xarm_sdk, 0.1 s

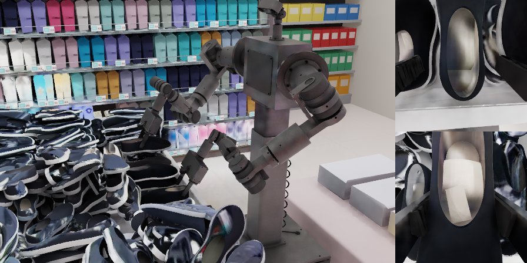R 570 -161 331, 47 0 -88, 0 -100 0, 52. L 432 53 166, 51 -9 -86, -1 -100 10, 90. Camera 943 1675 1068, -32 -88 -34, -94 34 0
right.set_servo_cartesian([570.3, -161.3, 330.8, 180.0, -27.9, 0.1])
right.set_gripper_position(463)
left.set_servo_cartesian([432.0, 53.4, 165.6, 173.5, -30.5, 2.9])
left.set_gripper_position(800)

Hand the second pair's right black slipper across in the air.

right.set_servo_cartesian([570.3, -161.3, 318.8, 179.9, -27.8, 0.2])
right.set_gripper_position(106)
left.set_servo_cartesian([433.1, 53.5, 153.6, 173.5, -30.5, 2.9])
left.set_gripper_position(781)
